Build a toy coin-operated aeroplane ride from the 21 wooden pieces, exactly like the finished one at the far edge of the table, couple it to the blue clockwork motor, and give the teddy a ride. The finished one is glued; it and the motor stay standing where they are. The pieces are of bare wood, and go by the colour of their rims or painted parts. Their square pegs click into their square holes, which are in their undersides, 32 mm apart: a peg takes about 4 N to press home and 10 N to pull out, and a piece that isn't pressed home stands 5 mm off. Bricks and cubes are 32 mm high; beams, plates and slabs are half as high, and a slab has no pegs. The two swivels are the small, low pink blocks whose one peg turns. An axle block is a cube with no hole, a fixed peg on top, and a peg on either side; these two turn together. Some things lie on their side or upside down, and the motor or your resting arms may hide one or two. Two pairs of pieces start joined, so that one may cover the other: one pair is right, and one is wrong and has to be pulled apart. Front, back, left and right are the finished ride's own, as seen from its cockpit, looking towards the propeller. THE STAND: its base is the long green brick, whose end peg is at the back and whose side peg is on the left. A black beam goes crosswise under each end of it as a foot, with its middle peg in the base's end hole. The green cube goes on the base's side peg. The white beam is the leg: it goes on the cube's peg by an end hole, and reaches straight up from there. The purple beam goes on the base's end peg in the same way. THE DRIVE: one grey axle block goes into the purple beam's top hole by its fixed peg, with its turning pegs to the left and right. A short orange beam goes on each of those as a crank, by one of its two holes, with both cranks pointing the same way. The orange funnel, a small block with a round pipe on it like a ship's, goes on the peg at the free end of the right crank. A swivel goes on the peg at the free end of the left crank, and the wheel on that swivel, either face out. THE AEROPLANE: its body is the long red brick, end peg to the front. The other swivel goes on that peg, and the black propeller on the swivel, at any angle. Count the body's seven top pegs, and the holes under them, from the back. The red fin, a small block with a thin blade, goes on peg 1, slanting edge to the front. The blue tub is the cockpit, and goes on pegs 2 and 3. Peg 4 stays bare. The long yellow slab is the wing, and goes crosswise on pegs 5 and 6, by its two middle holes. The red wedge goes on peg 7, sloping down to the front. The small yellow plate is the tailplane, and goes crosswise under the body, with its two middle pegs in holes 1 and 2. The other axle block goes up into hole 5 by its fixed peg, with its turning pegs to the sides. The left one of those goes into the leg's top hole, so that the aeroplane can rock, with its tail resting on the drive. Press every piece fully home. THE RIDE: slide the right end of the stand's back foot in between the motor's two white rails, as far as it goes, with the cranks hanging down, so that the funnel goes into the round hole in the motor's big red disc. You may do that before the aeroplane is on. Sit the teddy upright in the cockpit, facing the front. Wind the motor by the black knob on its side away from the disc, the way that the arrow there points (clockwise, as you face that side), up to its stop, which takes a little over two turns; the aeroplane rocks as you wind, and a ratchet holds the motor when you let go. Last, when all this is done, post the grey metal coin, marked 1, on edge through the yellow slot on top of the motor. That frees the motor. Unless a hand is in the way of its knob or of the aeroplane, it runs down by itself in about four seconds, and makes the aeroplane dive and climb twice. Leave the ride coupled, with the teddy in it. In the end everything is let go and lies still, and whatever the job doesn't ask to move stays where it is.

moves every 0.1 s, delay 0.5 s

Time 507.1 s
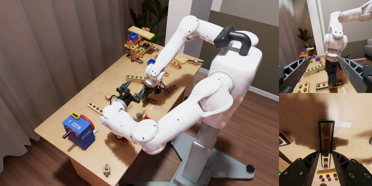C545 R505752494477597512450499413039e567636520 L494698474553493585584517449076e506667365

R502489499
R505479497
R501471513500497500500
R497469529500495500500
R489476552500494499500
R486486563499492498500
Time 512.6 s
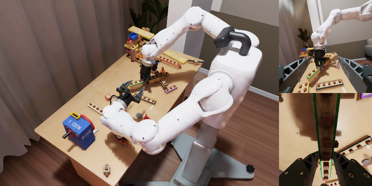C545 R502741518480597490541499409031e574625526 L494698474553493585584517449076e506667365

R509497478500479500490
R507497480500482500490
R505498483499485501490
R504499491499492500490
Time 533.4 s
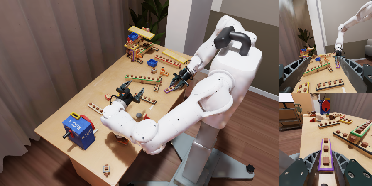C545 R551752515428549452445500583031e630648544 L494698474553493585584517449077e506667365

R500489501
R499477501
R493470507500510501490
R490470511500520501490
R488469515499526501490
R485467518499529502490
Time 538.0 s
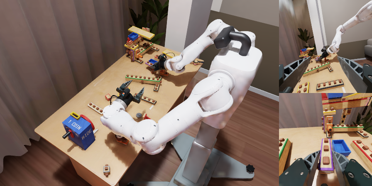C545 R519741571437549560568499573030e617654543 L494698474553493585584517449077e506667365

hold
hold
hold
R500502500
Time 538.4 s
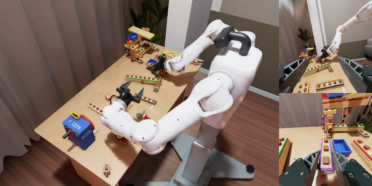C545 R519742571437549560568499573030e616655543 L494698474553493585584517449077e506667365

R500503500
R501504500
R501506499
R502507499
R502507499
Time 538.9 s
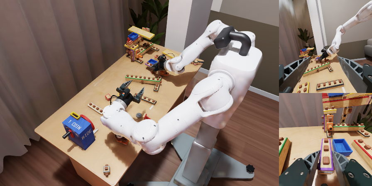C545 R519742571437549560568499573030e616655543 L494698474553493585584517449077e506667365

R502505499
R502504499
R502503499
R502503499
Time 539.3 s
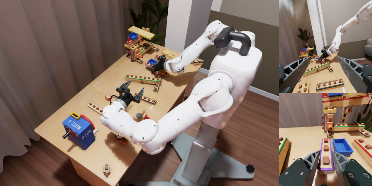C545 R518743571436549560568500573030e615656543 L494698474553493585584517449077e506667365

R502503499
R502503499
R502503499
R501502499
R501502499
R501502499
R501502499
R501502499
R501502499
R501502499
R501502499
R501502499
R501490500 L507508510494498501473
R500478500 L514517520489496502473
R499475500504493497490 L524524528484496502484
R497477502509486494490 L528530533480494502500
R501482501511481490490 L532530536479494503500
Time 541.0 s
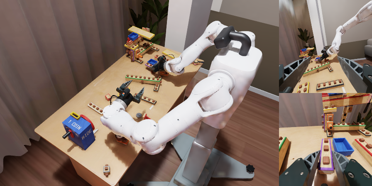C545 R518744571436548560568500573031e615656543 L494698474553493585584517449077e506667365

R501481499512479489490 L534530537478494503500
R502480499512480489490 L534530539479495503500
R502481498512480488490 L535530539479495503500e496515532
R502482497512479488490e520487500 L533529538479495503500e498518538
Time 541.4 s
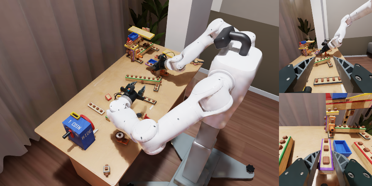C545 R519740569435550557565496576031e618653544 L498705481547507588587511452051e505666364

R503483496512478489490e520489500 L532525538481495503500
R505486495512479490490 L526521532485496502500
R504487495512479489490 L522516526488497501500
R504488493512479488490 L514515518490497502500
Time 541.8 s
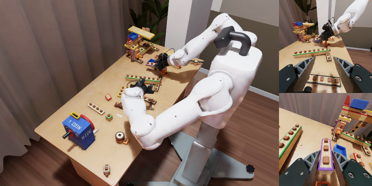C545 R521736566429556543532471590031e624645545 L511722498535542584592499462051e503667371

R503487494512479489490 L513511515493498501500
R503489492512479489490 L506507508496498500500
R504490493512479489490 L502502503
R503491491513478490490
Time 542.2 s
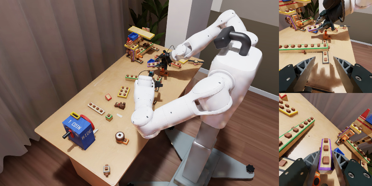C545 R524733563429564530495453588031e630640545 L522732511527564572595493470051e503673387

R502491491513477490490e501492499
R503492490513477491490e501493499
R502491491513477493490
R504493490513476493490
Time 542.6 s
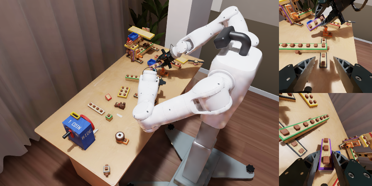C545 R528732559435573519459445572031e632635545 L525736516524570567596492474051e504675395

R503494490514476493490
R503494490514476494490
R503494488513476495490
R504495489513475495490
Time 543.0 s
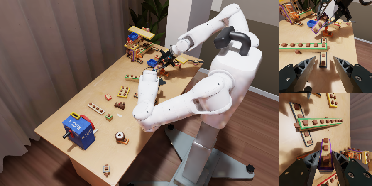C545 R531732554442581513430443543030e632632545 L525736516524571567596492474051e504675395

R504495489513475496490e502495499
R504496489513475496490e503497499
R504497488513476496490
R504497489513475497490
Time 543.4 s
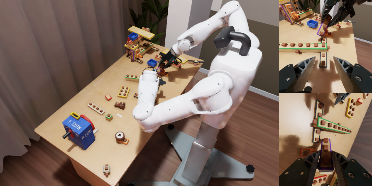C545 R534732550448585510415447505030e630627544 L525736516524571567596492474051e504675395

R505498488513475496490
R505498489513475496490
R504499489513475496490
R504502490513475496490
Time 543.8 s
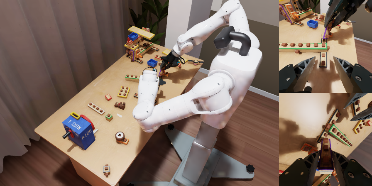C545 R538732546451587508417457465030e630625544 L525736516524571567596492474051e504675395

R503503490513475496490
R503505491512476496490e490496499
R502505492511478496490e489497499
R501505493509483497490
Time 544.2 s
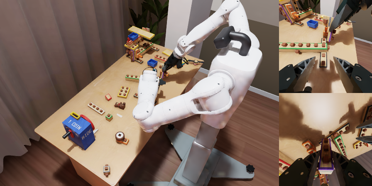C545 R541733542455589508433472431030e628622544 L525736516524571567596492474051e504675395

R500503494507486498490
R500501496503492499490
R499499498
R498498499
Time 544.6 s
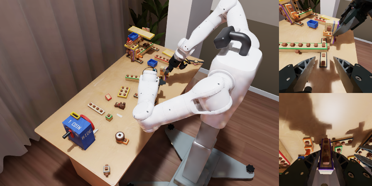C545 R543735539458590510460491409030e624619543 L525736516524571567596492474051e504675395

R497497499
R497497499
R498498500
R498498500
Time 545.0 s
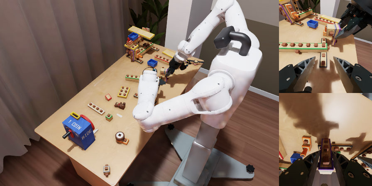C545 R544737537459591510474499404030e620618543 L525736516524571567596492474051e504675395

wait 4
L501511503
L502522507
L505529507
L505529507500501501500
L506523509
L507518510
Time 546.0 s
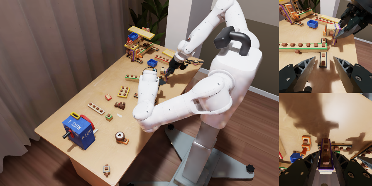C545 R544737537459591510475499403030e620618543 L525736516524570567596492474051e505675396

L506512510
L504510507
L503505504
L503503501
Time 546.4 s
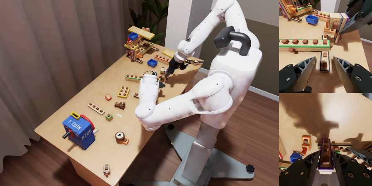C545 R544737537459591510475499403030e620618543 L526746519523570567596493474051e507678400

L502501500500501500460
L501501500500501500460
L501501500500501500463
L501501500500501500470
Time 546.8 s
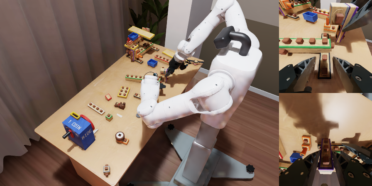C545 R544737537459591510475499403030e620618543 L527751523523570567596493474051e509680404

L501501500500500500470
L501501500500500500470
hold
hold
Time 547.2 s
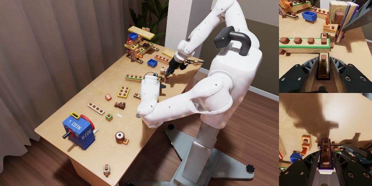C545 R544737537459591510475499403030e620618543 L528751523524570567596493474031e510680405

hold
hold
R496500485
R492501470
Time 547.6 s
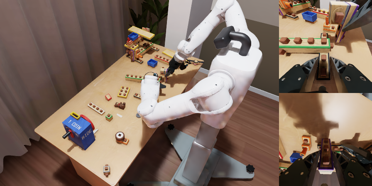C545 R544737537459591510475499403030e620618543 L528751523524570567596493474031e510680405

R490502459
R491502458
R493502465
R495502472500499500490
R498502486
R501502494
hold
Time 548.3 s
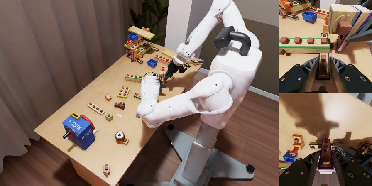C545 R540736527458590511474499404030e614618543 L528751523524570567596493474031e510680405

hold
hold
R502501511
R502500521500501499490
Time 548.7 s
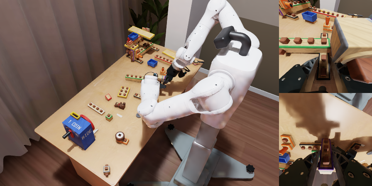C545 R538737518458590510475499403030e609619542 L528751523524570567596493474031e510680405

R502500528501502499490
R502500529501503499490
R500500518
R496500509
R496500502
R498500501
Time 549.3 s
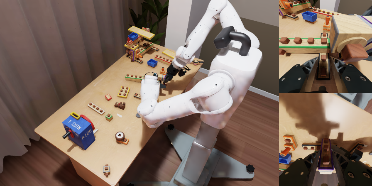C545 R539737522459591510475499403030e610619542 L528751523524570567596493474031e510680405

hold
hold
R500500499
R499500498
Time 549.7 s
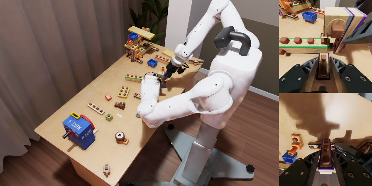C545 R539737528460591512472500404030e612619542 L528751523524570567596493474031e510680405

R498500499
R498500500
R498500501
R498500500
R497500500
R497500501
R497500501
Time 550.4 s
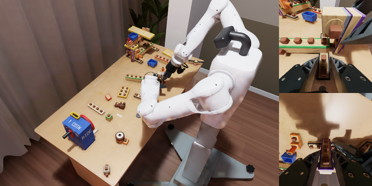C545 R538737528460591511472500404030e611619542 L528751523524570567596493474031e510680405

R497500501
R498501500
hold
hold
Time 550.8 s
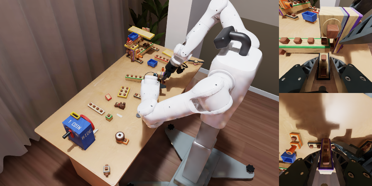C545 R537737528460591512472500404030e611619542 L528751523524570567596493474031e510680405

hold
hold
R499500500
R497500501
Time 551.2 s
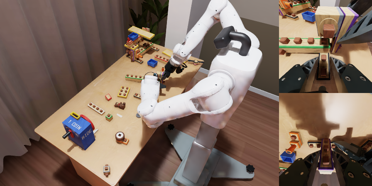C545 R536737529460591512472500404030e610619542 L528751523524570567596493474031e510680405

R496500501
R495500501
R495500501
R495500501
R495500501
R494500501
R494500501
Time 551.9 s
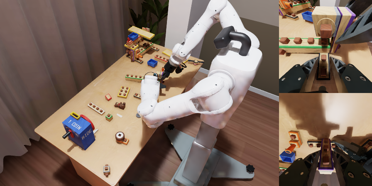C545 R535737529460591511472500404031e609619542 L528751523524570567596493474031e510680405

R495500501
R495500501
R495500501
R495500501
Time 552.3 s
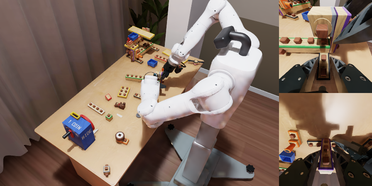C545 R534737529461591511472500404031e608619542 L528751523524570567596493474031e510680405

R495500501
R495500501
R495500501
R495500501
R495500501
R495500501
R495500501
R495500501
R498500500
R501500500500500500490
R501500500500500500519
R500500500500500500519
R499500500500500500516
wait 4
